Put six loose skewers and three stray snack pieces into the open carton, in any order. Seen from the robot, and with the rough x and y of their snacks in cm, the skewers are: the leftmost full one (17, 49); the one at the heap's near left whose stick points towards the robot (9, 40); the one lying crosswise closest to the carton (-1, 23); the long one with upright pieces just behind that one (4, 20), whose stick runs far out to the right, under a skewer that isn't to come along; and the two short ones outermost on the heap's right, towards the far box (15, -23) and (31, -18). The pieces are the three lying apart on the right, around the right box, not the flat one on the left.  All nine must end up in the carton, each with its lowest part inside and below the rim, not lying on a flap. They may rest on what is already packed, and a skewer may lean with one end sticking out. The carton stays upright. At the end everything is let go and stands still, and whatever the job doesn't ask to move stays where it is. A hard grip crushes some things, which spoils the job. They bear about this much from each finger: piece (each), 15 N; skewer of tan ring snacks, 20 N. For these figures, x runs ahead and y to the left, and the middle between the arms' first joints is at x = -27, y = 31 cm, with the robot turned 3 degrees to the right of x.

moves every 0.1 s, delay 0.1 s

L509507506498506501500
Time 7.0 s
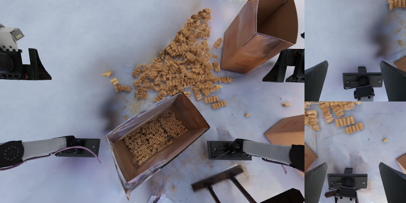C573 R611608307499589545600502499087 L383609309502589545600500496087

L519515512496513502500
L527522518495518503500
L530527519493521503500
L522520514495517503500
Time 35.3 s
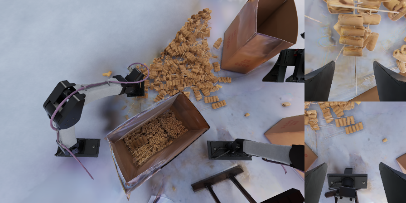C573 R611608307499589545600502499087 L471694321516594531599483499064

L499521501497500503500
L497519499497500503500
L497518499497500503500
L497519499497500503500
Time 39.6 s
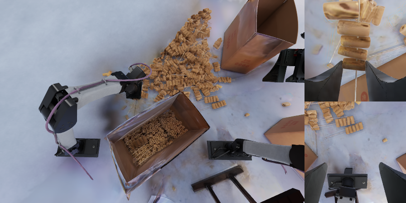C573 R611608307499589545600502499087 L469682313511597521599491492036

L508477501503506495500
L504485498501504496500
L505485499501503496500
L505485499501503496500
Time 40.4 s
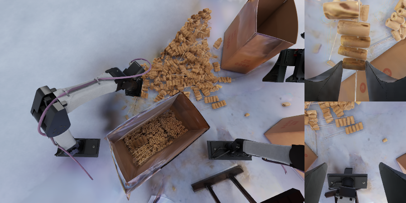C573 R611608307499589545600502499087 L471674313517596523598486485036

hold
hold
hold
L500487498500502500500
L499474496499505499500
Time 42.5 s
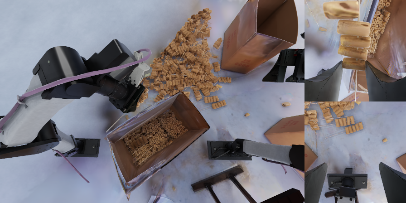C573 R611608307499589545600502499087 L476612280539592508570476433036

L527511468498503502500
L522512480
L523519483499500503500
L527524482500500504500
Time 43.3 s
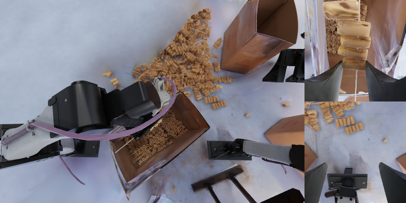C573 R611608307499589545600502499087 L490612260544590503559473424036

L523551481499500510500
L516545486499499510500
L513548490499498511500
L513553493499498511500
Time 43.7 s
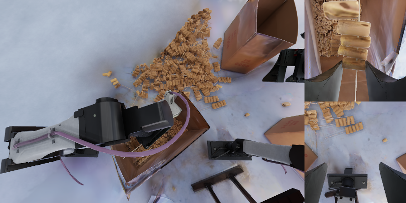C573 R611608307499589545600502499087 L495620254542591500557474422036

L514561490499499511500
L509554493499499511500
L505555494500498512500
L505557496500498511500
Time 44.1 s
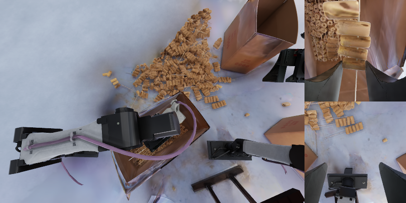C573 R611608307499589545600502499087 L499630250539592499556475421036

L505564494500499511500
L501556496499499511500
L498558497499499512500
L497559498499499511500
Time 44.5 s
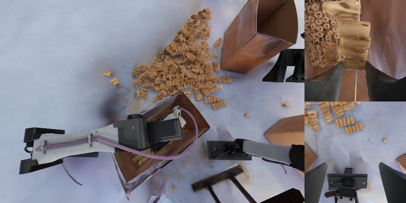C573 R611608307499589545600502499087 L501641248536593498556477420036

L496567497499499511500
L493558497499499511500
L490558496499500512500
L490555496499500510500
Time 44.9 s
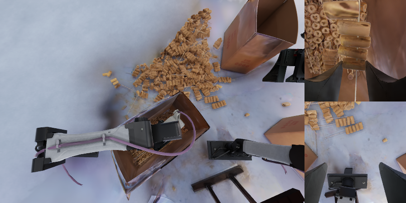C573 R611608307499589545600502499087 L502653248533594497556478420036

L489557495499500510500
L487555495499500511500
L487549495499500511500
L488544495499500510500
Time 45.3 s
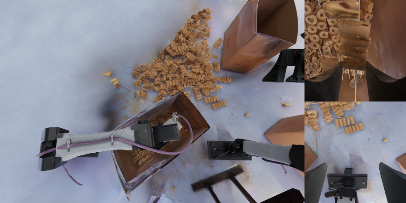C573 R611608307499589545600502499087 L501663247530595497556479420036

L489540495500500509500
L489538496500500508500
L489536496500500508500
L488535497499500509500
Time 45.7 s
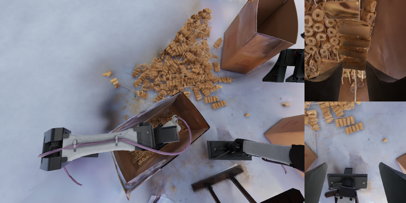C573 R611608307499589545600502499087 L501667245529596496555480419036

L488535497499499509500
L488536496500500508500
L488534497500500508500
L488530497500499508500
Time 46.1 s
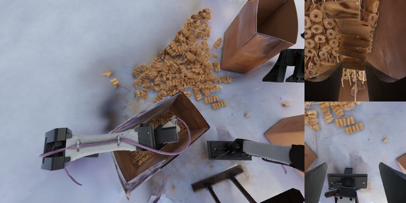C573 R611608307499589545600502499087 L500670245528596496555480419036

L489528499500499508500
L489527499500499508500
L490527499500499508500
L490526499500499508500
L490522499500499506500
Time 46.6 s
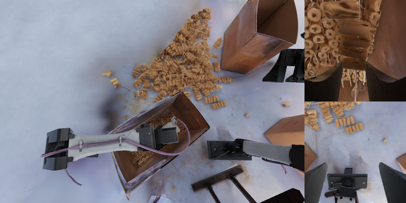C573 R611608307499589545600502499087 L499673244526597495555481419036

L494512500500499504500
L499503501
hold
hold
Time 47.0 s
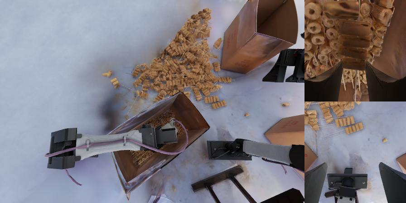C573 R611608307499589545600502499087 L497677244521598495556483419036

hold
hold
L501498501
L502498501
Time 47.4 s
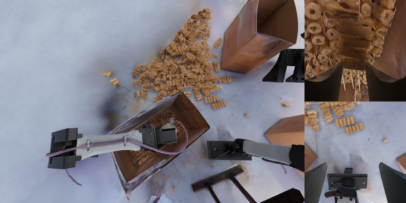C573 R611608307499589545600502499087 L497678244521598495557484419036

L502498501
L502498500
L502498500
hold
hold
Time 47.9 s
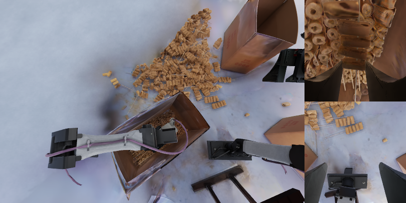C573 R611608307499589545600502499087 L497677244521598496557484419036

hold
hold
hold
L500500500500500499516
L500500500500500499516
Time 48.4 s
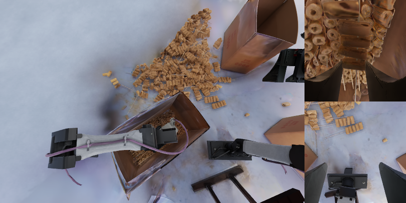C573 R611608307499589545600502499087 L497677244521598496557484419038

L500500500500500500512
hold
hold
hold
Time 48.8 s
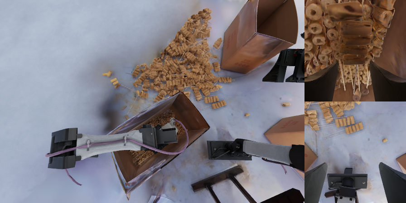C573 R611608307499589545600502499087 L497677244521598496557484419052

L502489505500500497500
L505478510501501495500
L510459517502501491500
L516440521502502486500
L522423525503502481500
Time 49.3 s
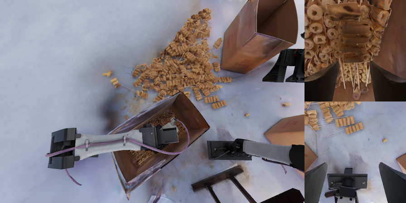C573 R611608307499589545600502499087 L499674245523597496556484419052

L525415525504502479500
L523414523505503479500
L520418522505503480500
L513421528505503480500
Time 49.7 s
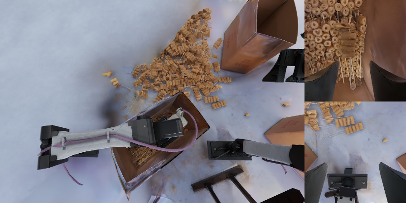C573 R611608307499589545600502499087 L508651252541591500552477418052

L509422534504503480500
L501424542504503481500
L497427546504503481500
L491435552504504481500
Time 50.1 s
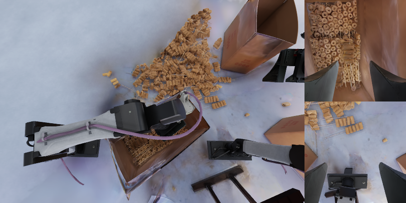C573 R611608307499589545600502499087 L512631264556583505549471417052

L488441555505505482500
L487457551504506485500
L488471544504507488500
L490483538503508490500
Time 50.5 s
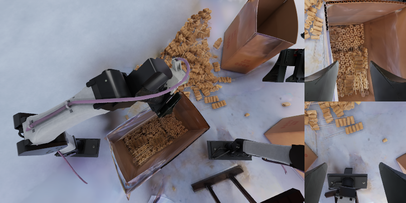C573 R611608307499589545600502499087 L510617283568573509546467417052

L493486526502507492500
L495496526502507494500
L496506529502507495500
L496515536501506496500
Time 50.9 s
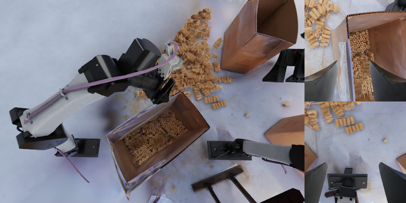C573 R611608307499589545600502499087 L508615293573568508541466415052

L495518529500505498500
L495530523499506500460
L497537519499507501460
L496544522498507502465
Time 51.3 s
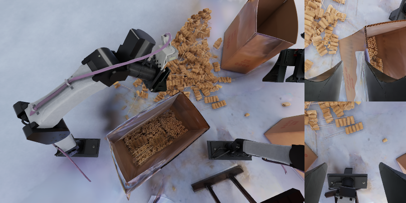C573 R611608307499589545600502499087 L507618303576564509538467414024

L495538518498506503488
L495541513498506503500
L497542509499506502500
L497548509498507503500
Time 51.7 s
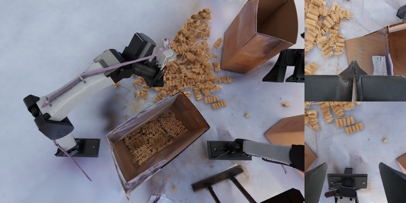C573 R611608307499589545600502499087 L507629309575565506536467413000

L495542507497505504500
L496544506498505504500
L497545504499505502500
L497550503498506503500
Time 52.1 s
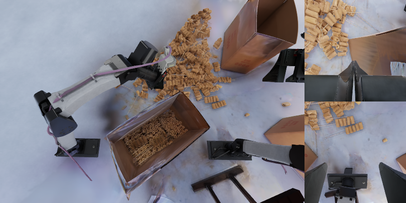C573 R611608307499589545600502499087 L508641311574567504534468412000

L494544501497505504500
L496545499497505504500
L497545498498505503500
L498550496498505503500
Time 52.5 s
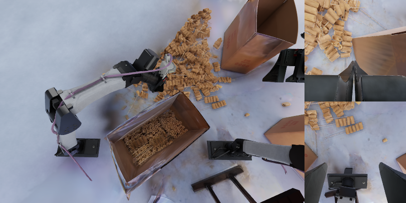C573 R611608307499589545600502499087 L509653312572569502533469411000

L497544494498504504500
L498545490498504504500
L501541489499504503500
L503542487499504503500
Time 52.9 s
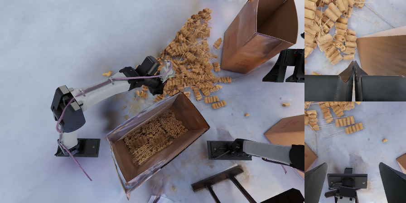C573 R611608307499589545600502499087 L510664312571570501532469410000

L501542486498504504500
L498531489498503504500
L497526493499502504500
L499523495499502502500
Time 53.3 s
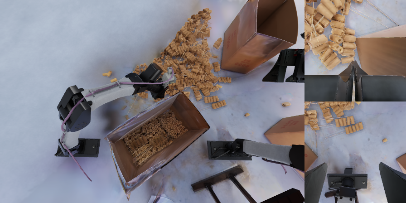C573 R611608307499589545600502499087 L512673309570571499530469410000

L500524494499502502500
L498526492498502503500
L497524492498502503500
L497522493498502503500
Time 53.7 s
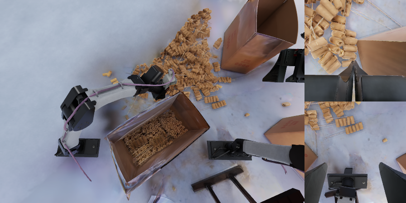C573 R611608307499589545600502499087 L513676309570571499530470409000

L497521493498501503500
L498521494499501503500
L497519494499501502500
L496516493498501503500
